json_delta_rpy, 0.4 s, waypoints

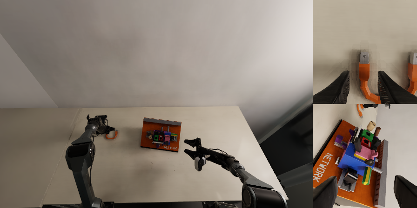R 294 -159 179, 52 79 -34, 38 14 91, 70. L 469 380 38, 26 2 -97, 6 -100 -1, 36. Camera -52 34 926, 67 -2 -74, -1 -100 2

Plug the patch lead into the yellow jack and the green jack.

{"left": {"position": {"x": 4.9, "y": -0.2, "z": -18.7}, "rotation": {"roll": 0.1, "pitch": -0.1, "yaw": 0.0}}}
